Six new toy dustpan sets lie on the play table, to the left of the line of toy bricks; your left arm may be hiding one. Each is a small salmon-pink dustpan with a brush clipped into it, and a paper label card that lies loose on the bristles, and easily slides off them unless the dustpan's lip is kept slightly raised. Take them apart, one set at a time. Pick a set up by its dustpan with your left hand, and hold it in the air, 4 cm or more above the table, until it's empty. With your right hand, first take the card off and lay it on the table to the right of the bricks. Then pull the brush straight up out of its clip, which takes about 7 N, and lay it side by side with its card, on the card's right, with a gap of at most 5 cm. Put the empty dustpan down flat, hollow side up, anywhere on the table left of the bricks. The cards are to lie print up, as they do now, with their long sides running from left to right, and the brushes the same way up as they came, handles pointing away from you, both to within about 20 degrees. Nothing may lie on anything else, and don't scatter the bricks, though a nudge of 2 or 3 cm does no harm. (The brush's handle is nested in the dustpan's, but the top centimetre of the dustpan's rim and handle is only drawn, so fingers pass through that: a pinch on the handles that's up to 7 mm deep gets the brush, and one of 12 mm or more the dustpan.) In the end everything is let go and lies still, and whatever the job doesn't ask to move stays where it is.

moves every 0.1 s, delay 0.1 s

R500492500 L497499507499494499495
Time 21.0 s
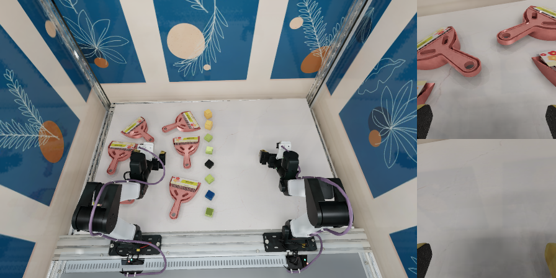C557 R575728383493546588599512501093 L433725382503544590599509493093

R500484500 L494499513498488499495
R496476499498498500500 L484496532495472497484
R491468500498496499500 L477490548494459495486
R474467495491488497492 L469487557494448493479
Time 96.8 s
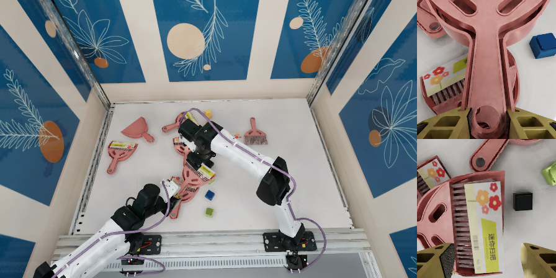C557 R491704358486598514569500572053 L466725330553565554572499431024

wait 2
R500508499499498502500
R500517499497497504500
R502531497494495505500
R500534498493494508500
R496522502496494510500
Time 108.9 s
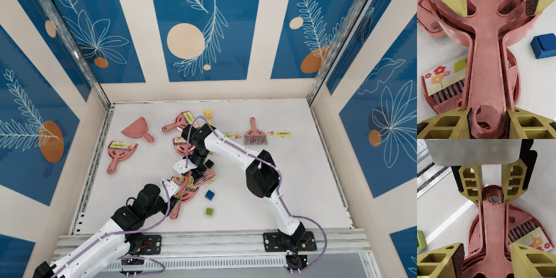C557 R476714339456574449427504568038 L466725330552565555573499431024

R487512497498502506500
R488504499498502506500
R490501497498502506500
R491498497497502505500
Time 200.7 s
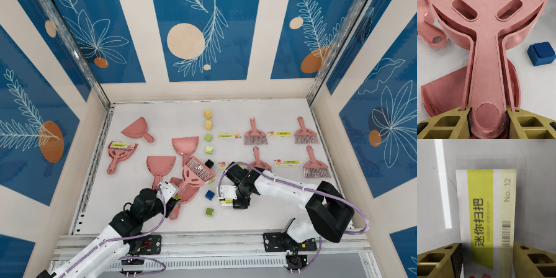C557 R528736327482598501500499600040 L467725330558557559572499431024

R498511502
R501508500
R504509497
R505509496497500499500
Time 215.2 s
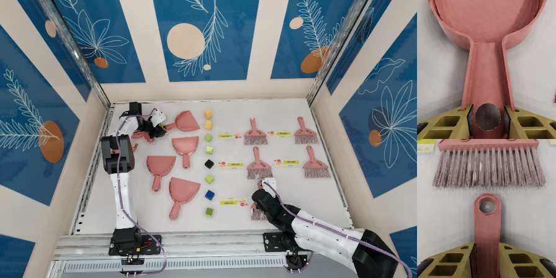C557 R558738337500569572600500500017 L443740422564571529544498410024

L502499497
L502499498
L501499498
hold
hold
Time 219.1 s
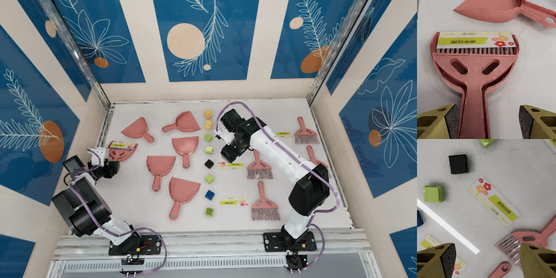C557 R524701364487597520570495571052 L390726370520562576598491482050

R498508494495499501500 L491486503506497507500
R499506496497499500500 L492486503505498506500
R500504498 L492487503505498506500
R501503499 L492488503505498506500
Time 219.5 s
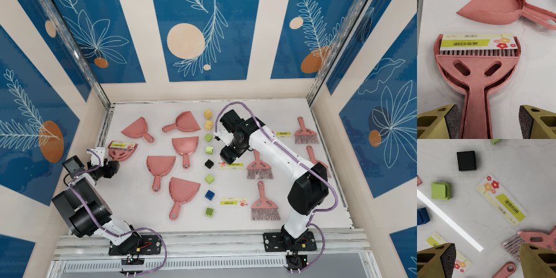C557 R523702363485598516569499572052 L389725370518561577598493483050

R502503499 L494492502503498504500
R502502500 L497497501
R502502500
R501501500
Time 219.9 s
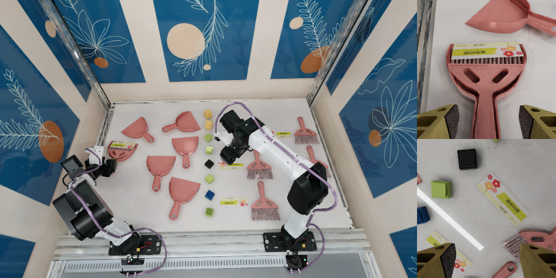C557 R523703363485598515569500572052 L387723371514558580599497484050

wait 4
L499507498498501500500
L498513496497501500500
L497528490493501501500
L495541485489502502500
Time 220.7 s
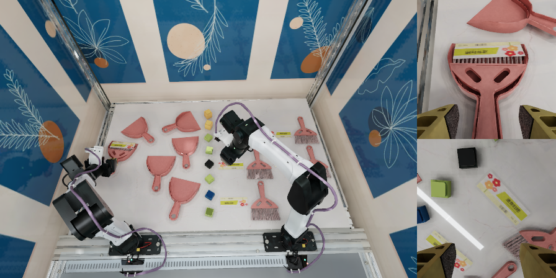C557 R523703362486598514569500572052 L387723371514559580599498485050

L496549481485502501500
L497547480484502502500
L500537482487502501500
L503531484488502500500
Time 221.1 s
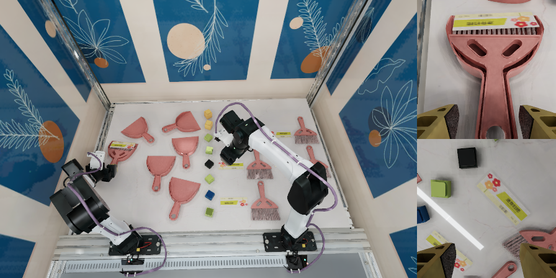C557 R523703362486598514569500572052 L384732367511566574599499485050

L505525486491502499500
L506521488492502498500
L506518490493502497500
L506516491494502497500
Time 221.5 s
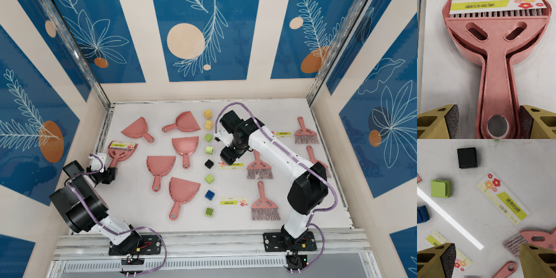C557 R523703362486598514569500572052 L384735365510569571599501485050

L506516492494502496500
L506515492494502496500
L505513493495501496500
L503507496497501498500
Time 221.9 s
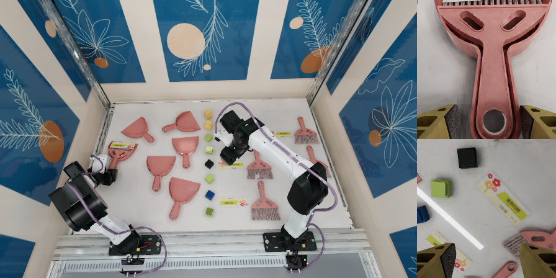C557 R523703362486598514569500572052 L385738364512572569599499484050

L501502499
hold
hold
L499499502
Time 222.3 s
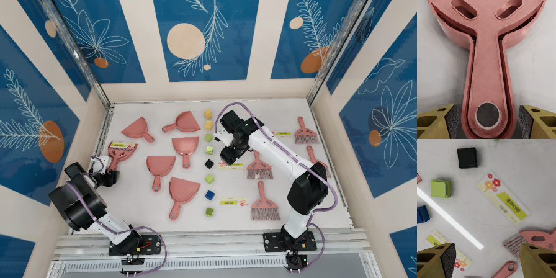C557 R523703362486598514569500572052 L386739363513573567599497483050

L499498502
L499498502
L499498502
L499498502
L499498502
L499498502
L499498502501500500460
L499498502501500500460
L499498502501500500469
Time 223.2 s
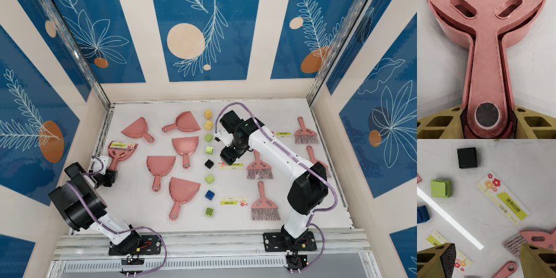C557 R523703362486598514569500572052 L386740363514573567599497483028

L499498502501500500478
L499498502501500500478
L499498502501500500478
L499491499506500499490
L499485497512500498490
L499468496516500498490
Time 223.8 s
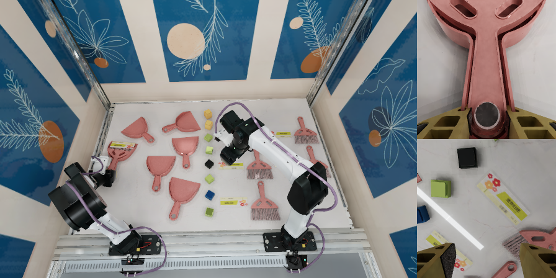C557 R523703362486598514569500572052 L385739363513573567599497484024

L503452496518501498490
L515445502517504499490
L526448504515506498490
L552466508509510496490
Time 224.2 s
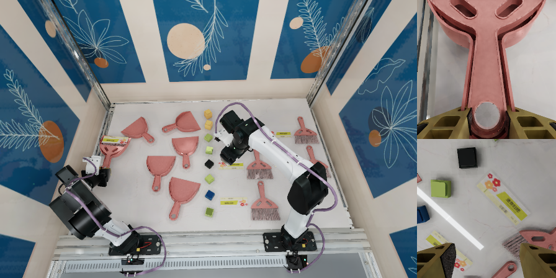C557 R523703362486598514569500572052 L383728362511563577599501486024

L572481511505513494490
L592494512502516494490
L593500510501514495490
R493500499 L586501502502512498490
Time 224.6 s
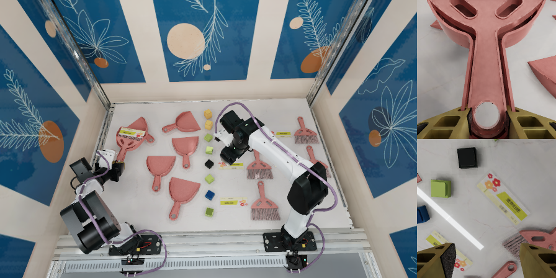C557 R523703362486598514569500572052 L405722366526559576595497470024

R486500498 L580499497504511500490
R466501494 L574497484505510501490
R448501494 L571496475506511501490
R437501494 L564496462506510501490
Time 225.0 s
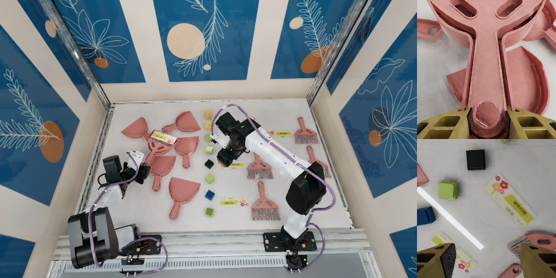C557 R518703360485598514567500574052 L434725362541560568587495452024

R436501494500504500500 L559497454506510500490
R449500495500506500500 L550499447504508500490
R459500497500507499500 L544504441501507500490
R475501498500506498500 L532509445498504500490
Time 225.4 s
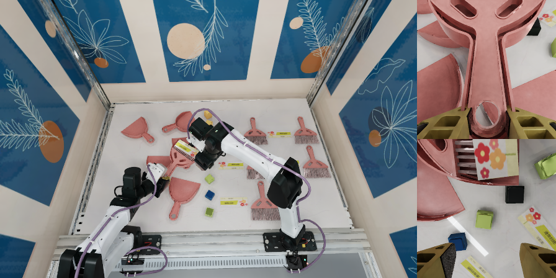C557 R495704357483598514566501575052 L459722345555555562575500434024

R483500500500506498500 L522514452497501501490
R493501500500505498500 L509517468496497502490
R497501501500504498500 L501516481496494502490
R499501502500503499500 L494512494498492502490
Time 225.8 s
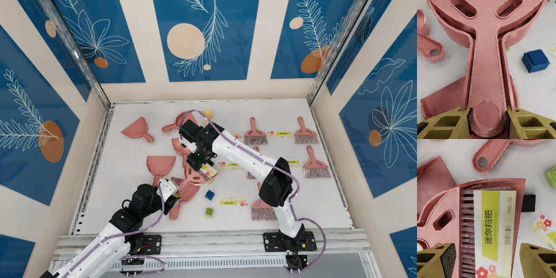C557 R491704357484598514568501574052 L468722331562555556567499426024

R499500502 L492509501499492501490
R498500503 L493506503501494500490
R498500503 L496504503502496500490
R498501503 L497502503503497499490
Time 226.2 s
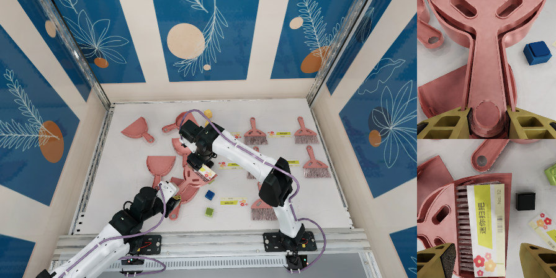C557 R491704357484598514569501573052 L467724329558559556571498429024

R499501501 L497502503503497499490
L498500503503498499490
L500496504503498498490
L502495504503499498490
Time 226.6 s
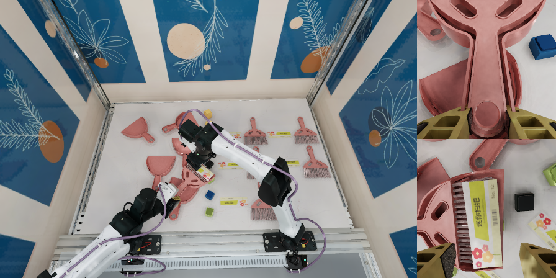C557 R491704357485598514569500572052 L466726329556559558572498431024

L502495503
L503495502
L502496502
L501497501
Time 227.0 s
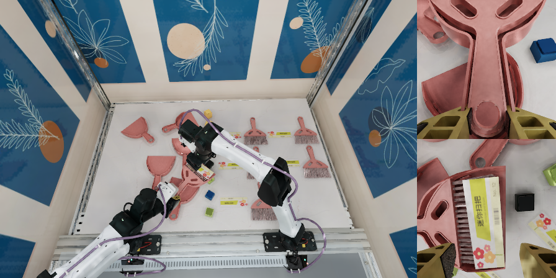C557 R491704357485598514569500572052 L466726330556558559573499431024

hold
hold
hold
hold
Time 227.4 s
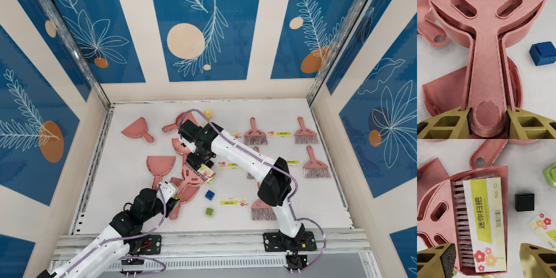C557 R491704357485598514569500572052 L466725330557557559573499431024

hold
R500508501499498501500
R500517501498496503500
R501529500496494504500
R499535501496491507500
R495523505498493510500
R491510508501494511500
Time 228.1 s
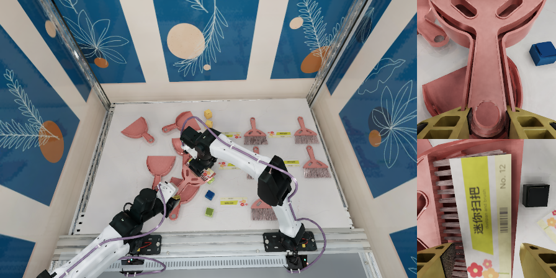C557 R493716355489599507567503574052 L466726330557558559573499431024

R491498509504496510500 L502496501
R493493509504497509500 L503493502
R495492508504498508500 L504492502
R496491507504498507500 L504492503502501498490
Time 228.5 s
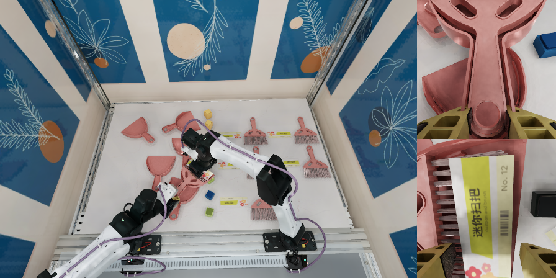C557 R492719355485599505564505576052 L465727330555560559574499432024

R497491507503499507500 L504492503502501498490
R497491507503499507500 L504492503502501498490
R497491506503499506500 L505490503503501497490
R497492505503499504500 L504491502503501497490
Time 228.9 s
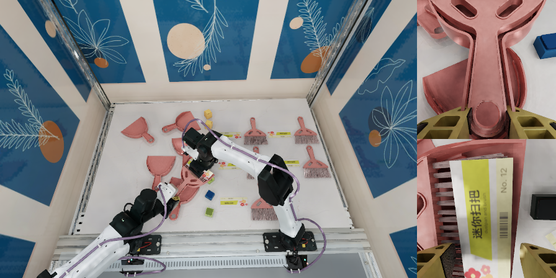C557 R492719356482598506564507577052 L465727330555559559574500432024

R497495503502499503500 L503492502
R498498502 L502496500
L502498499
L502498499
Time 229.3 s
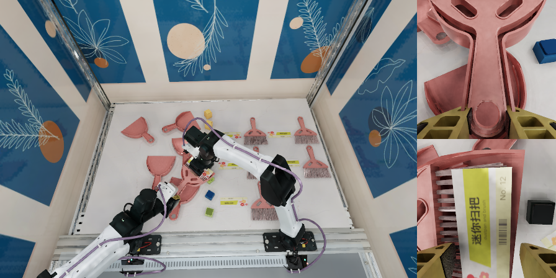C557 R491717357479597508563507577052 L466726330556558560574500432024

L501498499
L501498500
L501498500
hold
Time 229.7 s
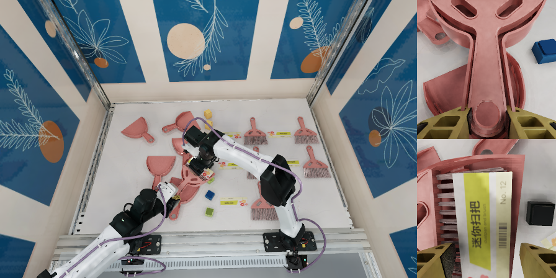C557 R491717357479597508563507577052 L466726330556557560573499432024

L501498500
L500498500
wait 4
R501501499500500499495
R500501499500500499495
R501501499500500499490
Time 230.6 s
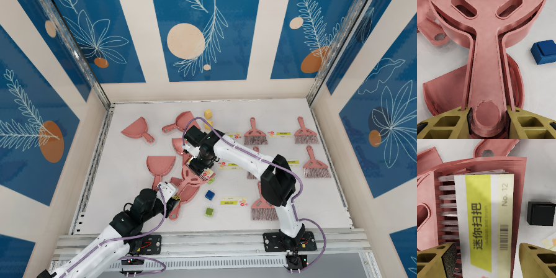C557 R491717357478597508563508577049 L466726330556557559573499432024

R501501499500500499490
R501501499500500499490
R500501498500500499490
R500501498500500499495
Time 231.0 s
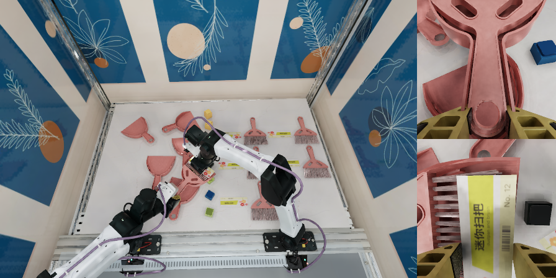C557 R491717358479597509564507577040 L466725330556557559573499432024

R500501498500500499495
R500492498500500499495
R500484498500500499505
R501476498
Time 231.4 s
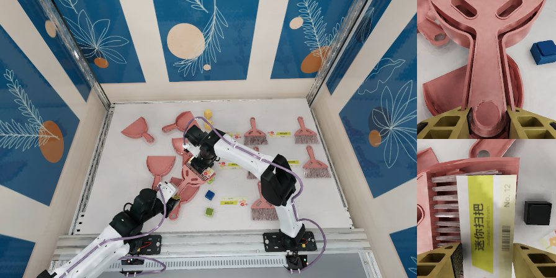C557 R492717358479597509564507577040 L466725330557557559573499431024

R502471498
R517477493500496500500 L498506500
R532484487499493500500 L497510498497499503490
R554493481499490500500 L497510498497499503490
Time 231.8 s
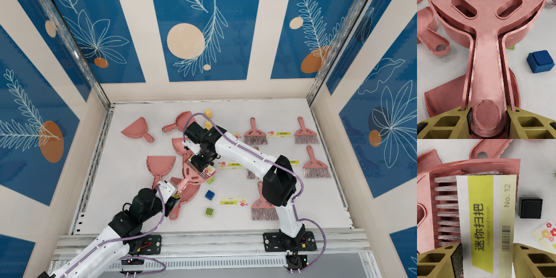C557 R493712357480598509563505578040 L467722331559554560572499431024

R569500480500487500500 L495510499497498503490
R574505484502486502500 L495510500498498503490
R571508486504483503500 L495509500498498503490
R568511486504482503500 L496508500498498503490
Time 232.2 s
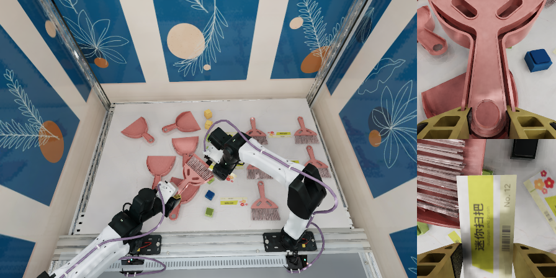C557 R517713348483598505556506583040 L468723330560554559571499430024

R567511486504480503500 L496508500498498502490
R568512486504480503500 L496506500498498502490
R567511485504479503500 L497505500
R567511483504478503500 L498505499
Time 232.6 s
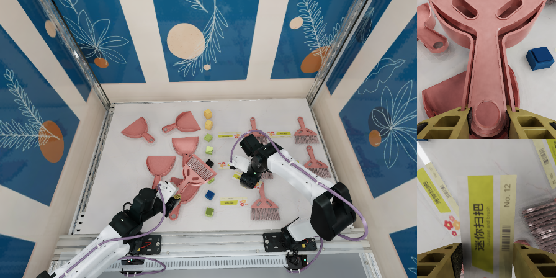C557 R543718342483599503545504589040 L467723330559555559572499430024

R567512482504477503500 L498505499
R569514479503476503500 L498504499
R569514477502475502500 L499504498
R565516474501474502500 L499504498
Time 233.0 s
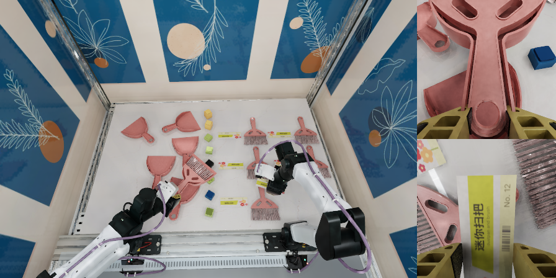C557 R568723338483598506534500594040 L467724331558556560572499431024

R561517471500474502500 L499504498
R547519473499475503500 L499504498
R536521477499477503500 L499504498
R518526484498481504500 L499503498
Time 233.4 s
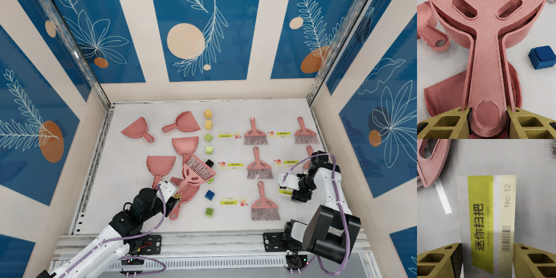C557 R589729331484599506521498598040 L467724331557556560572499431024

R508531491498486504500 L499503499
R502527497499491503500 L500502499
R501522500500495502500
R501513501501497501500
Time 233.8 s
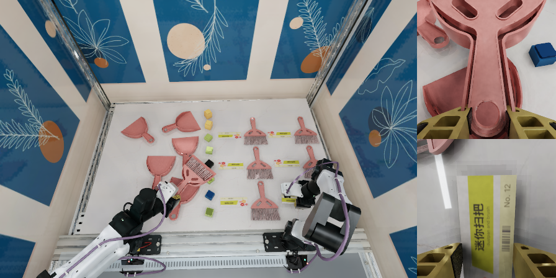C557 R592737328481598501508500600040 L466725330557557559573499431024

R501507500
R500504498
R499503497498500503500
R498503495497500503500
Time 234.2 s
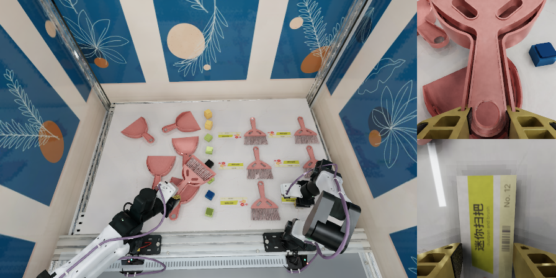C557 R593739330483598504506497600040 L466725330557557559573499431024

R498503495497500503500
R497502495497500503500
R497501496498500502500
R497500497498500502532
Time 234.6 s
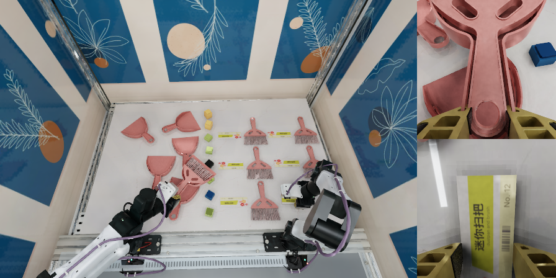C557 R593740329482598503506499600040 L466725330557557559573499431024

R497499497499501502532
R497499497499501502520
R498499498
R497499498
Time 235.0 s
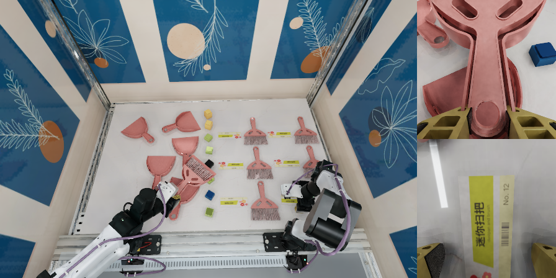C557 R593740329481598503506499600071 L466725330557557559573499431024

R498499497
R498499497
R499499498
hold
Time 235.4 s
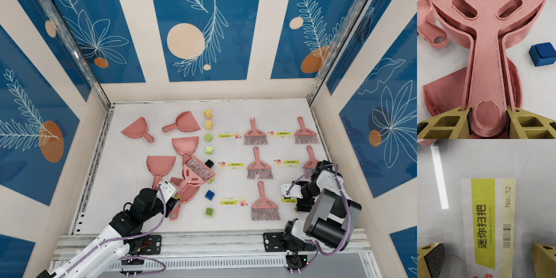C557 R593740328480598502506499600071 L466725330557557559573499431024

hold
hold
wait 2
R501491501
R501482501
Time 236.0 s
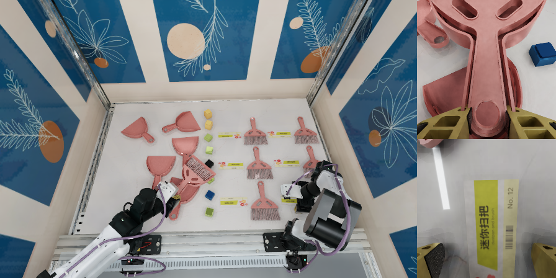C557 R592740328480598501506500600071 L466725330557557559573499431024

R497461502500499500500
R494441506502498499500
R479437506502495501500
R463444501500492504500
